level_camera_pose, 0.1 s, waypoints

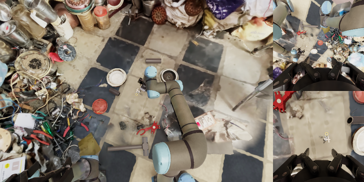R 81 1039 368, -4 100 3, -86 -5 50, 88. L -239 427 -80, -6 88 47, -99 -1 -10, 87. Camera 1151, 0 95 31, 100 0 0
R520760342496600503414495550088 L440607230494588547401499490087

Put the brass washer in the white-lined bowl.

R506775342500600500417500556088
